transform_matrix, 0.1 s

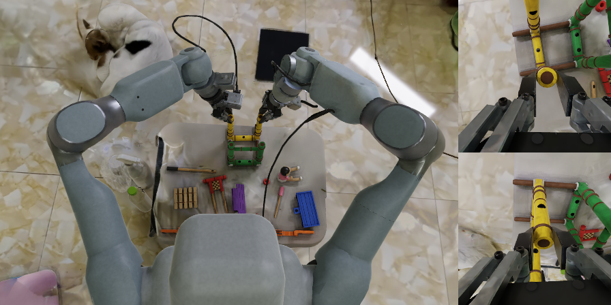R 535 -118 172, -5 32 -94, -99 -13 1, 23. L 535 -18 175, -5 -33 -94, -99 17 0, 22. Camera -4 -2 1285, 35 -1 -94, -1 -100 0
right matrix: 0.121 -0.991 -0.052 0.535 -0.937 -0.131 0.323 -0.118 -0.327 0.009 -0.945 0.172; gripper: 0.023
left matrix: -0.158 -0.986 -0.053 0.535 -0.930 0.167 -0.329 -0.018 0.333 -0.003 -0.943 0.175; gripper: 0.022

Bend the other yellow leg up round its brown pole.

right matrix: 0.128 -0.990 -0.054 0.534 -0.936 -0.139 0.323 -0.115 -0.327 0.009 -0.945 0.172; gripper: 0.034
left matrix: -0.159 -0.986 -0.054 0.534 -0.929 0.168 -0.330 -0.018 0.334 -0.002 -0.943 0.174; gripper: 0.034
